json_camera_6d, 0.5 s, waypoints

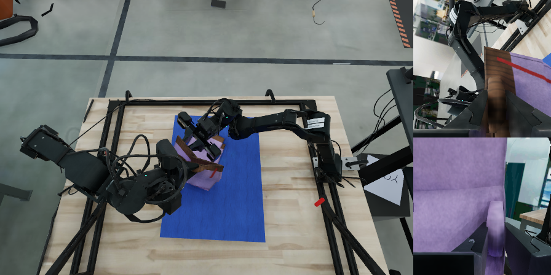R -81 36 692, -73 54 -42, -65 -73 21, 12. L -31 77 556, 85 -22 48, -10 82 57, 12. Camera 919, -2 -44 -90
{"right": {"position": [-0.081, 0.036, 0.692], "rotation": [0.191, -0.433, -0.881, -0.654, -0.725, 0.215], "gripper": 0.012}, "left": {"position": [-0.031, 0.077, 0.556], "rotation": [0.516, 0.531, -0.672, -0.104, 0.817, 0.567], "gripper": 0.012}}

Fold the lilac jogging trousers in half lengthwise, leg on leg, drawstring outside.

{"right": {"position": [-0.094, 0.149, 0.740], "rotation": [0.125, -0.200, -0.972, -0.707, -0.705, 0.054], "gripper": 0.000}, "left": {"position": [-0.043, 0.215, 0.614], "rotation": [0.548, 0.440, -0.711, -0.121, 0.883, 0.454], "gripper": 0.000}}
